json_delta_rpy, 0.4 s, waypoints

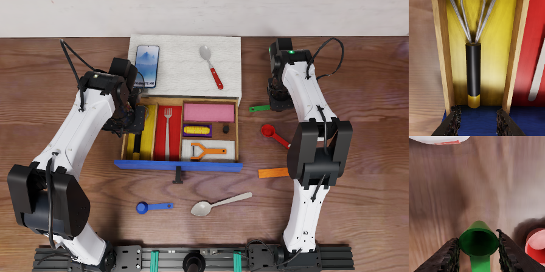R 454 -268 62, 1 -16 -99, -100 -2 -1, 29. L 353 177 119, -1 0 -100, -3 -100 0, 27. Camera 75 -21 866, 32 -1 -95, -1 -100 1

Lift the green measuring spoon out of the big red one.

{"right": {"position": {"x": -3.5, "y": -0.1, "z": -30.8}, "rotation": {"roll": 0.0, "pitch": 0.5, "yaw": -0.5}, "grip": 0.00}, "left": {"position": {"x": 0.0, "y": 0.0, "z": -0.3}}}
